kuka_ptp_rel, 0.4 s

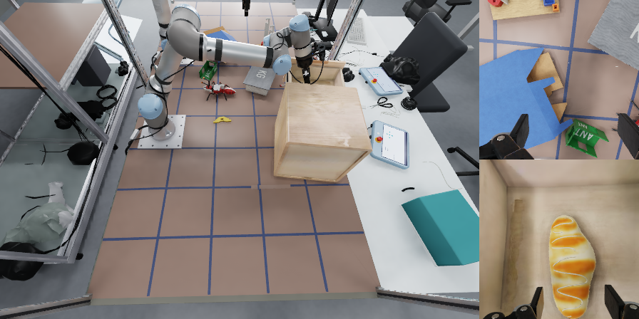R joints 91 -57 66 -123 -94 8, 815 -251 263, 39 -6 -92, -13 -99 0, 66. L joints -86 -92 -87 -94 87 -2, 500 265 347, -3 -4 -100, 11 -99 3, 89. Camera 421 -1124 993, 3 49 -87, 100 -3 2

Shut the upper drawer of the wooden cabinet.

R: PTP_REL {A1 0.02, A2 -0.34, A3 -2.82, A4 3.16, A5 -0.01, A6 0.02}
R: GRIP(66.3)
